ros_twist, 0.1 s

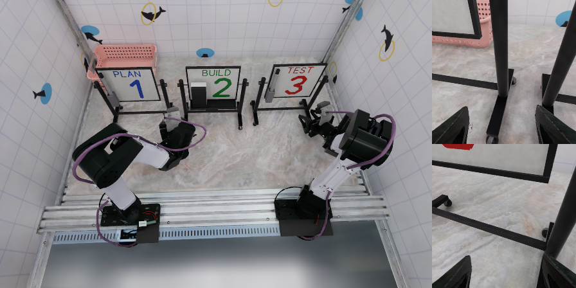R 364 -376 79, 87 41 -28, 42 -91 -2, 59. L 341 168 100, 93 24 -27, 24 -97 -2, 54. Camera -200 29 881, 48 -3 -88, -4 -100 2

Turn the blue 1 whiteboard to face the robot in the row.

finished: true
